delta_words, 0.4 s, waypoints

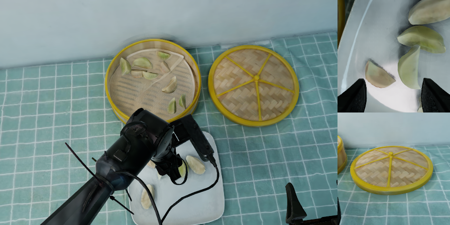R 295 604 76, -12 22 97, 99 1 12, 99. L -10 665 158, 9 99 9, 48 3 -88, 46. Camera 773, 0 93 36, 100 0 0

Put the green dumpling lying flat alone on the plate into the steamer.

R right 0 tipaway 0 L right 7 up 2 near 20 tipnear 1 cw 1 tipleft 4 open 1
